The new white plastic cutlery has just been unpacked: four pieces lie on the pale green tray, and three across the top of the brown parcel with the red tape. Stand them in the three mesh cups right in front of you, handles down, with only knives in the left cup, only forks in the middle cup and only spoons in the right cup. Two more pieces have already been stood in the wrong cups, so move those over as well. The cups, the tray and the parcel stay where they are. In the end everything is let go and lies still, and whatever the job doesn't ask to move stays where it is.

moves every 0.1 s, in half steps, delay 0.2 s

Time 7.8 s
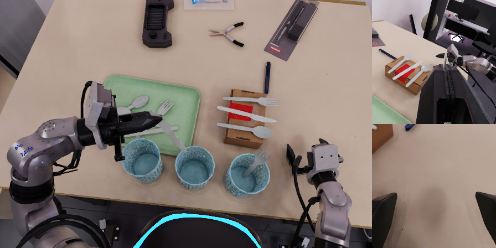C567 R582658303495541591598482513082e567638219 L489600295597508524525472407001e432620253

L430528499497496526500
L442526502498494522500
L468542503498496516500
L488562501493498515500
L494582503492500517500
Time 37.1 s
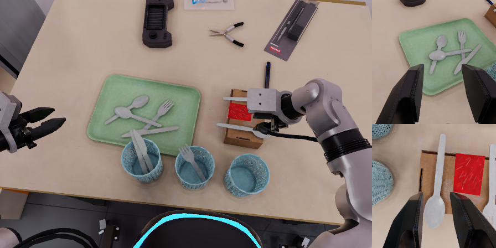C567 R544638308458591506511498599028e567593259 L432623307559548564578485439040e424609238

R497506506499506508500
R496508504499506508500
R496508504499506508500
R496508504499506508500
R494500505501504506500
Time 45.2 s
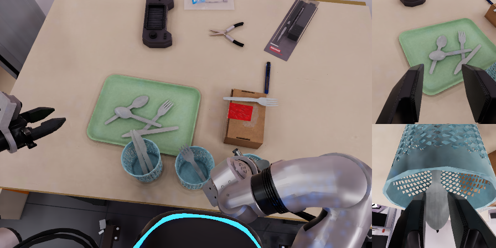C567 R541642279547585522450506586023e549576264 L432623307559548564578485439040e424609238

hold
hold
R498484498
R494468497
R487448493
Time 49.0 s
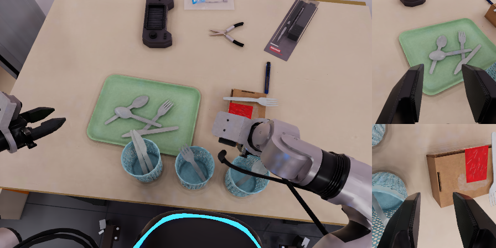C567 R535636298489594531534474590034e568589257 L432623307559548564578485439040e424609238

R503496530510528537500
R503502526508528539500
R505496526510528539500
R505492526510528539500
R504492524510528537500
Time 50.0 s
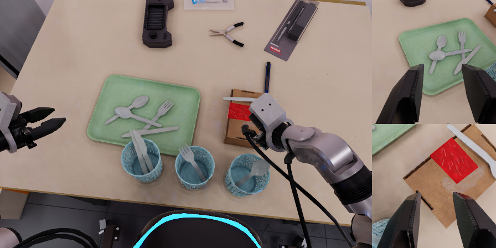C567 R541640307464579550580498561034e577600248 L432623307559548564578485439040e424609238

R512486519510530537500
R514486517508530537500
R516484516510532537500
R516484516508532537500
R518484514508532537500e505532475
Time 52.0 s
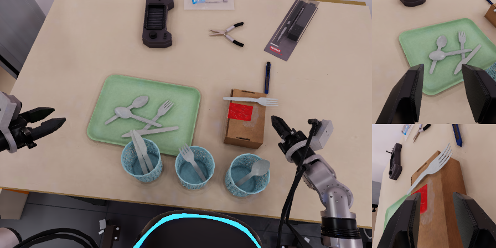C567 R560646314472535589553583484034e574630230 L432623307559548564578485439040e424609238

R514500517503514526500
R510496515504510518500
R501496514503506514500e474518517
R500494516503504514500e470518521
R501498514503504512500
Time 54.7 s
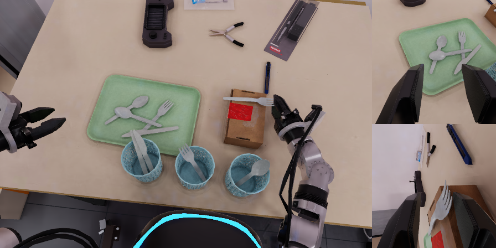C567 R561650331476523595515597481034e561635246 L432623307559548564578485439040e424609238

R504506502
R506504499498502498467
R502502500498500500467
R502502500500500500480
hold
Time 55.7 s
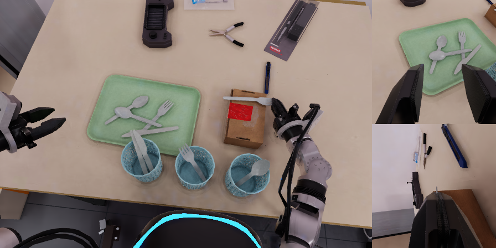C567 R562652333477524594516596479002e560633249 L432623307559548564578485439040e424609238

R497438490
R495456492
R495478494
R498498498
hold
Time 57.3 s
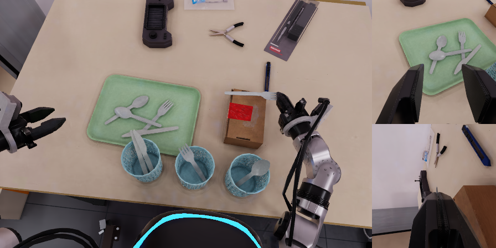C567 R560640330475521595519597484002e559635247 L432623307559548564578485439040e424609238

R459446470529476467500e499508488
R460446466529476469500
R462448462529476469500
R460446460529476469500
R455448456527476469500
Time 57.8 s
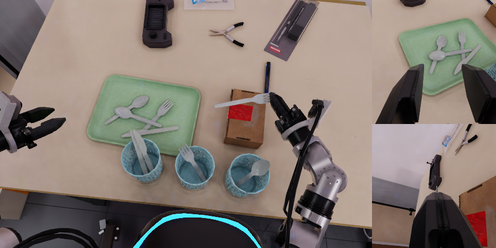C567 R552629324461508592540591509002e560637243 L432623307559548564578485439040e424609238

R455448454527476471500
R455446452527476471500
R452448449527474471500
R452450445527474471500
R450454443527474471500
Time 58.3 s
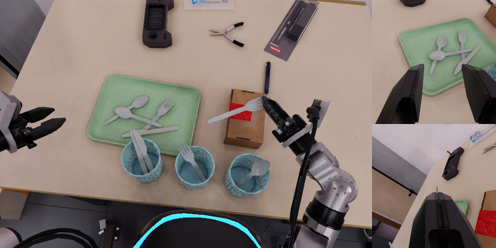C567 R543617315445500583554576536002e564636240 L432623307559548564578485439040e424609238

R450458443527474471500
R468474461518484482500
R468484461514486480500
R459486454516484476500
R448504445515480468500
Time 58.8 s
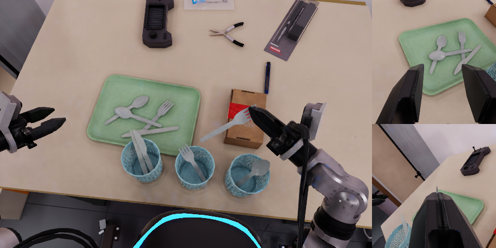C567 R533609304430498571558557559002e567634239 L432623307559548564578485439040e424609238

R446524447510480465500
R464528466505488473500
R469540473501492474500
R467554475499494472500
R467554477499496472500
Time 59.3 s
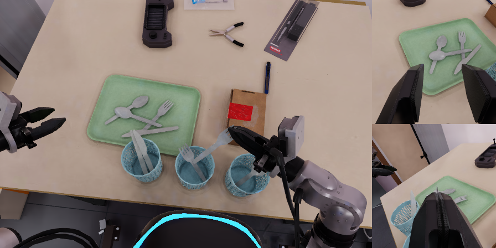C567 R522610293421507560558539572002e568633238 L432623307559548564578485439040e424609238

R468560483501498470500
R468566485502500466500
R475562491503502470500
R479556492503504472500
R481554494503506476500
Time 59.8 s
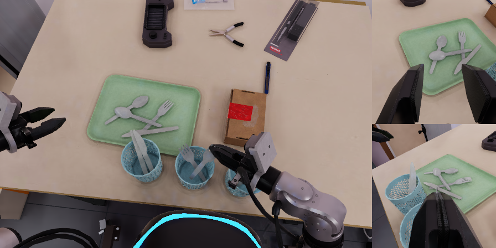C567 R514622287420524556560525576002e567635236 L432623307559548564578485439040e424609238

R490536497502504484500
R500520502501504492500e507496493
R507506507500504496500e510492497
R507502507500506500514
R505500508500506500513
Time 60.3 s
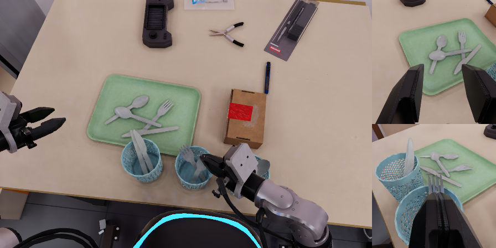C567 R510630285424534556563515576002e566637235 L432623307559548564578485439040e424609238

R505500508500504502509
R505500506
R505500506
R504502504
R510488495
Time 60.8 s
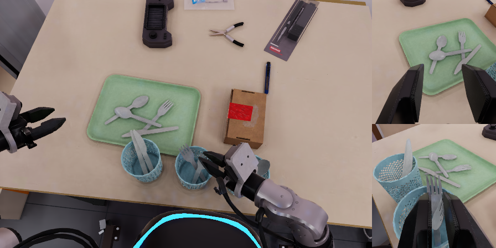C567 R510630285425533557564515576013e567636234 L432623307559548564578485439040e424609238

R517474488
R524456477
R527446473
R516460478e536460496
R507480489e522476496
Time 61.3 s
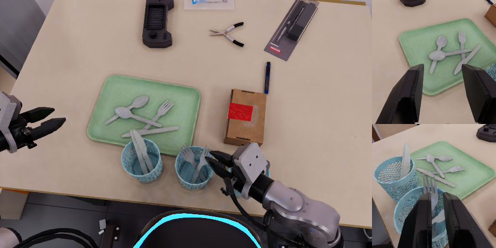C567 R514625284426534559565514574013e569633235 L432623307559548564578485439040e424609238

R498490498
hold
hold
hold
hold
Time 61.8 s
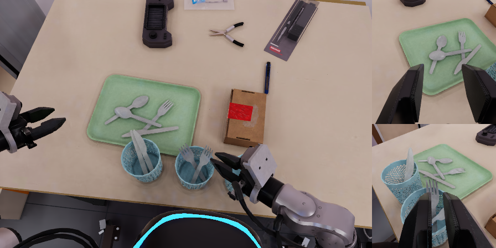C567 R516621282426533558565514575013e573629234 L432623307559548564578485439040e424609239

hold
R526502515498510502500 L515512505500508504493
R549502531496520504500 L529524509499516510493
R573502543498528504500 L539534512498522516495
R581500542500528504500 L539540510496524519500
R584500537500528504500 L539540508496524519500
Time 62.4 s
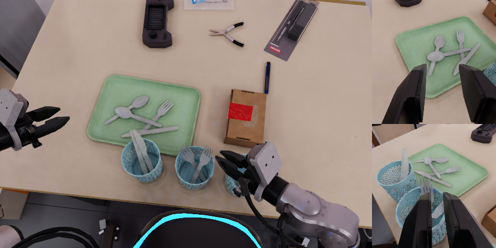C567 R520622285428533561568518571013e574629232 L435625308561550561575488435034e424610240

R586498533500526504527 L539542506496526517500
R587498527500526502527 L539542504494526517500
R587500523502526500516 L536540502496526517500
R588498519502526500500 L534540500496524517500
R590494517502526500500 L534540500495524515500
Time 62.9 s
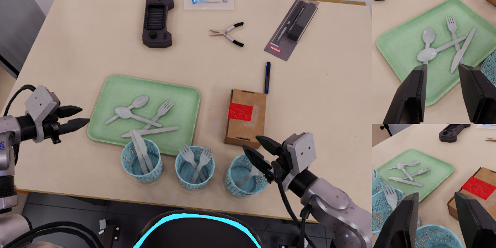C567 R537623292440532573580522556038e575630227 L443632310565559548562495422033e426611245

R592492515502526498500 L532536501495526515500
R592494511502524498500 L530536499493526515500
R593494506504524498500 L528538497493526515500
R591494505504524498500 L530536497493526515500
R591490501504524498500 L528536497495526513500
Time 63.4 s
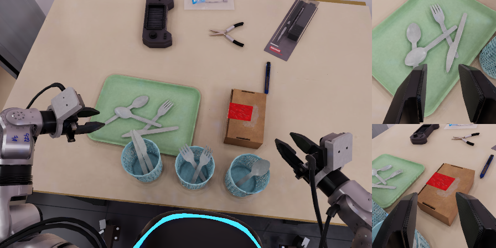C567 R556623294454533583589522541040e577627221 L451639311566567534547499412033e428612250

R590490499502524498500 L528540497495528513500e515498527
R586492497502522498500 L524538496495526513500e515498525
R562492498502516498500 L518526496495518509500
R550492495502512496500 L516530496496514504500
R546490495502512496500 L518532498496512504500
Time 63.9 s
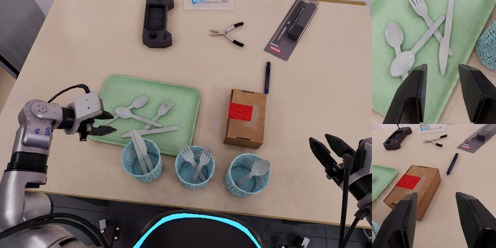C567 R574623294468533589594522525040e578624217 L456646310565574519529499404033e431613256

R546492493502512496500 L518532500498512504500
R538492494502510498500 L514526501498510504500
R532492495502508498500 L512520501500508504500
R526490497502506496500 L512516501500508502500e505494510
R524492498502506496500 L512514503500506502500e505492510
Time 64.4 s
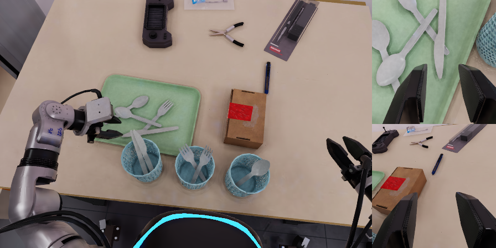C567 R582623294475533591596522518040e579623216 L459653309564576513522498402033e434615258

R522492496502506496500 L512514501498506500500
R522492496502506498500 L510514501
R522492496502506496500 L512510503500506500500
R516492496 L510506503
R510492497 L506502501
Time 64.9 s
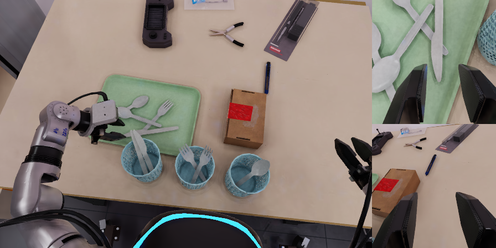C567 R586623293479533592596522515040e579622216 L460656309563577509518497402033e435615259

R506492499 L504500502
R504492500 L506498501
R504494500 L506500501
R504494498 L504500502
R502494498 L504498502
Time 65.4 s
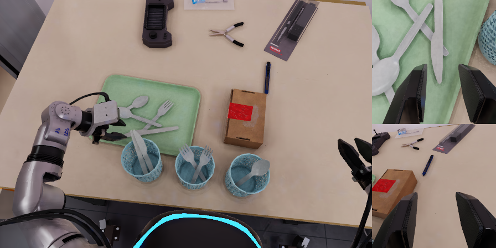C567 R587623293480533592597521513040e579622216 L461657309563577509517497402033e435615260

R500496500
R500498500
hold
hold
hold
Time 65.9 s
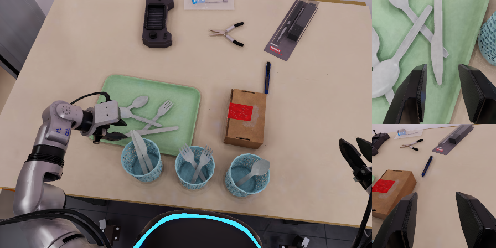C567 R588622293481533592597520513040e579622215 L461656309563577508517497401033e436615260

L504522504
L509544507
L509552507
L503546506
L498532502
L496522502
L498510500
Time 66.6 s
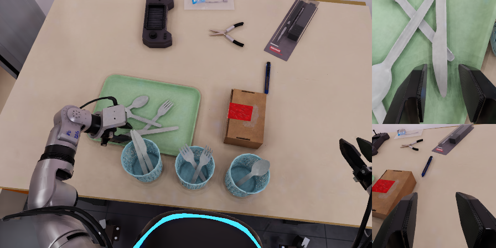C567 R588622293481533592597520513040e579622215 L464664310563577508516497401033e439619262

L498506500
L498506496
L498506496
L498506496498500502467
L498506496498500502467
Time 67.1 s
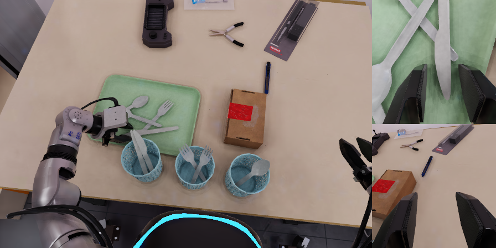C567 R588622293481533592597520513040e579622215 L464666311564577509516498401033e440619263

L498506496498498500481
L498504496498498500487
L498504496498500500487
L498504496498500500487
L494486497
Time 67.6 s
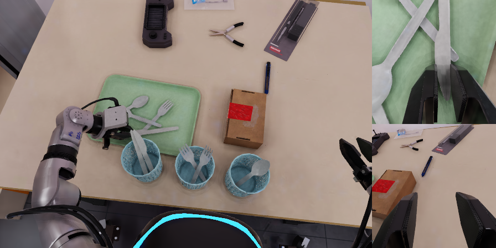C567 R588622293481533592597520513040e579622215 L464666311563577509516498401014e440619263

L490468497
L490448497
L494432503
L500448504
L505466508506500495490
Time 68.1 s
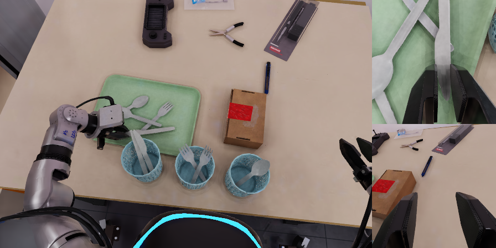C567 R588622293481533592597520513040e579622215 L461662310561579507517496402014e438617261

L509480509506500495490
L505482510506500497490
L503484508
L503484508506500497490
L503486508506500497490
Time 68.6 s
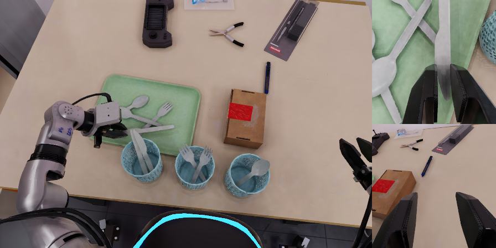C567 R588622293481533592597520513040e579622215 L461658309562578507517495402014e436616261

L503490506
L502496504
hold
hold
hold
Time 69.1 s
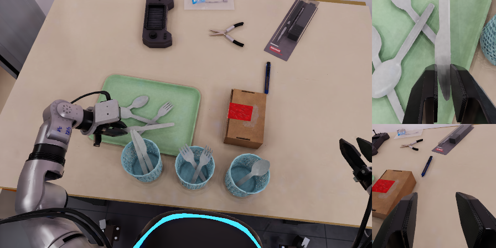C567 R588622293481533592597520513040e579622215 L461657310563577509517498401014e436615260

hold
L498484502506506503490
L496468504515512507490
L494448505526518513490
L496440504532522517490
L500434502534526519490
L500436500534526519490
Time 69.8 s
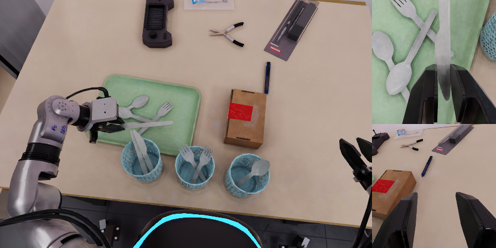C567 R588622293481533592597520513040e579622215 L460650311560579513510508401014e434612259

L500432498534524521490
L502430496534524521490
L503430494534524521490
L501428492534522521490e488454477
L503430488533522523490e487452475
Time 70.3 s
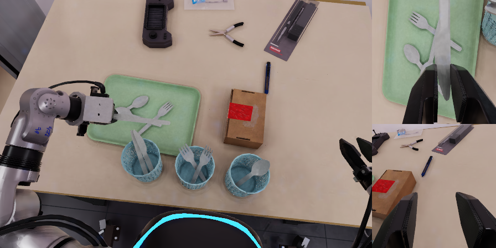C567 R588622293481533592597520513040e579622215 L459635311551583524490533406014e430604255

L506436481529524523490
L505446475525524526490
L501448474525524528490
L499450472525524532490
L499456470523524532490
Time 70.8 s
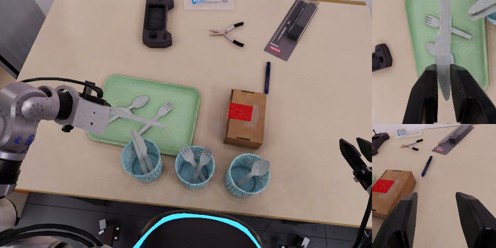C567 R588622293481533592597520513040e579622215 L459620308541584536467550420014e427595250

L501462470522522534490
L499466470520522534490
L501476472518522536490
L499482474516520537490
L501496476514522537490
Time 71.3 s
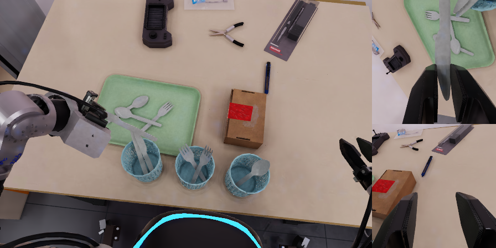C567 R588622293481533592597520513040e579622215 L460610301528586544441551438014e427588244

L502506478512522537490
L506526479508522537490
L510540483506524538490
L511554487506526538490
L511566489504526536490
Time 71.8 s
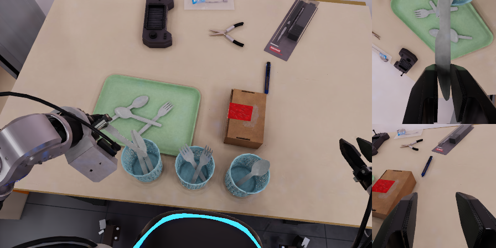C567 R588622293481533592597520513040e579622215 L462610295513586549418537456014e427586242

L513578491506528534490
L515582492507528531490
L508556497504518520490
L508546499503514514490
L508548497503512510490
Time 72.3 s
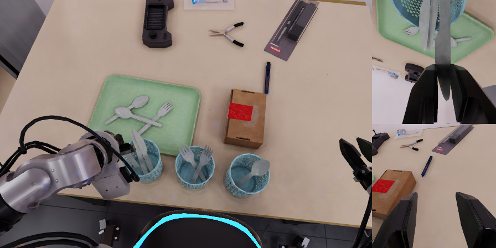C567 R588622293481533592597520513040e579622215 L466624292503586551404517478014e427588244

L506540497503508508490
L500520502
L496508504500498500514
L494508503498498500513
L494506503498498500510
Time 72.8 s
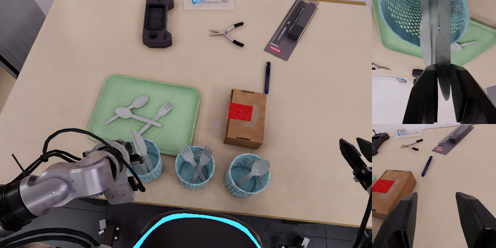C567 R588622293481533592597520513040e579622215 L468630291503584554402512486015e426591246

L494506503
L494506503
L496504500
L498486496
L499468492
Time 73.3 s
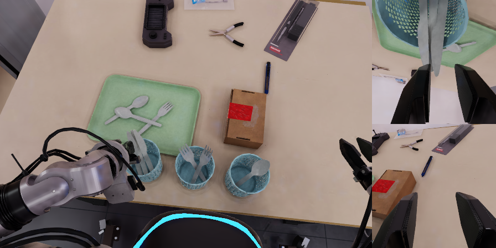C567 R588622293481533592597520513040e579622215 L468630291502585553402512485025e426591245

L500446484
L502436480
L503456486
L503480492
L502496496
